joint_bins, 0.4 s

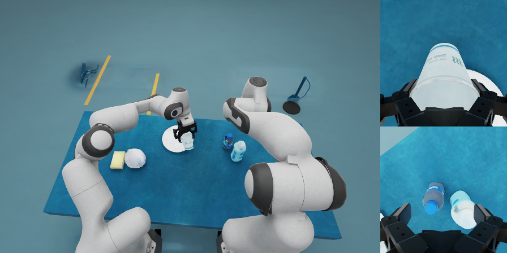R joints -7 -1 4 -127 0 130 -11, 544 -276 252, 8 -1 -100, -59 -80 -4, 85. L joints 34 58 -66 -100 40 108 67, 543 18 97, -31 -10 -95, -39 92 3, 71. Camera -84 -15 1134, 57 1 -82, 1 -100 -1

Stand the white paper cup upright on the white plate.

128 128 128 128 128 128 128 254 132 97 138 98 164 167 94 212
